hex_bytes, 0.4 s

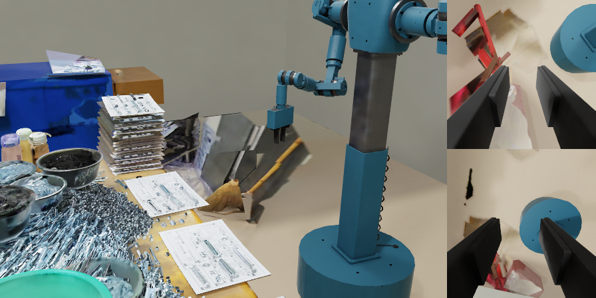R 261 721 2099, 0 100 0, 72 0 69, 36. L 817 747 1406, -42 90 12, 27 0 96, 26. Base. Camera 873, 0 34 94, 100 0 0

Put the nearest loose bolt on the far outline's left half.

800800800800800800851800800800800800800AA68F88417E1
